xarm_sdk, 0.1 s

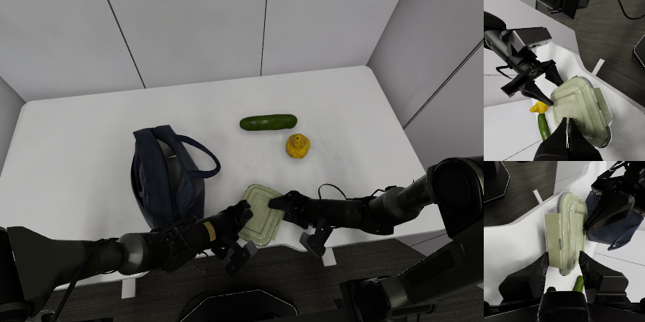R 214 -145 52, 35 74 -58, 29 50 82, 51. L 201 -66 72, 38 -68 -63, -29 56 -78, 0. Camera 18 -28 688, 47 -6 -88, -13 -99 0
right.set_servo_cartesian([214.1, -144.9, 51.8, 125.3, -2.3, 152.9])
right.set_gripper_position(432)
left.set_servo_cartesian([201.0, -65.7, 72.1, -129.1, 0.8, -151.6])
left.set_gripper_position(0)

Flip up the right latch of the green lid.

right.set_servo_cartesian([215.2, -144.6, 61.7, 124.1, -0.8, 154.0])
right.set_gripper_position(424)
left.set_servo_cartesian([191.5, -50.2, 48.2, -134.5, 0.5, -151.7])
left.set_gripper_position(3)
